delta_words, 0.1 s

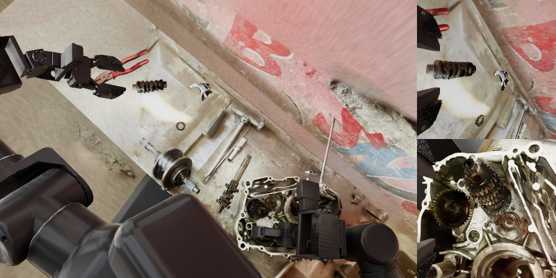R 171 877 -139, -27 95 -16, 95 24 -21, 82. L -269 905 334, 74 66 8, 10 1 -100, 54. Camera 1007, 0 99 16, 100 0 0

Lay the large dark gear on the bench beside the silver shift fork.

R left 1 down 5 tipaway 1 L right 0 open 1
